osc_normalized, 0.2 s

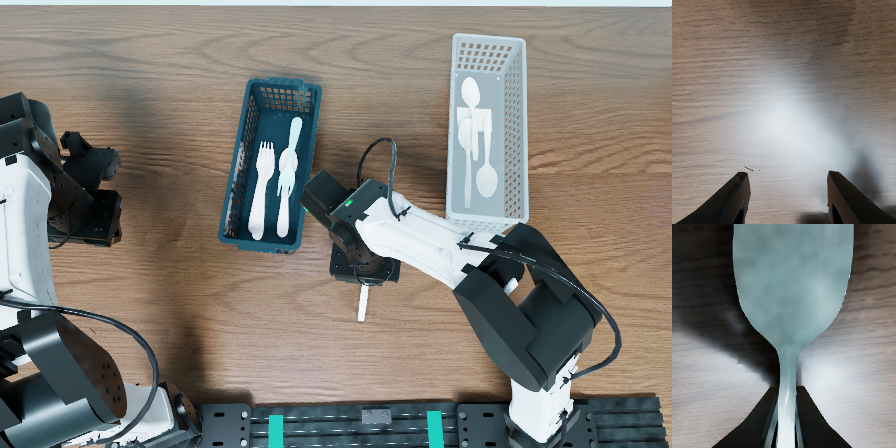R 236 -23 19, -6 -6 -100, -13 -99 6, 8. L 260 353 157, -1 -1 -100, -9 -100 1, 39. Camera 14 26 909, 33 0 -95, 0 -100 0

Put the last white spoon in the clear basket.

[0.183, -0.171, 0.229, -0.030, -0.027, 0.006, 0.96, 0.000, 0.000, 0.000, 0.000, 0.000, 0.000, 0.16]
